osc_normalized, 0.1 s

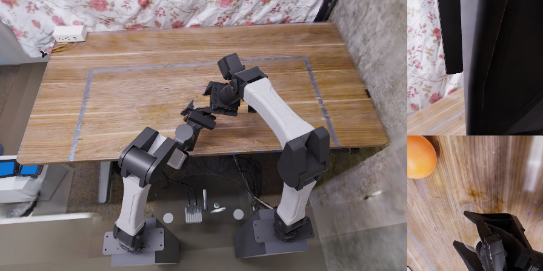R 414 -16 178, 33 31 -89, -94 11 -32, 56. L 466 4 88, 92 -38 12, -30 -85 -43, 59. Camera -82 22 873, 47 -3 -88, -7 -100 0

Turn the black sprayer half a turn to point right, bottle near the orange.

[-0.021, -0.021, 0.059, 0.001, -0.005, 0.000, -0.51, 0.000, 0.000, 0.000, 0.000, 0.000, 0.000, -0.58]
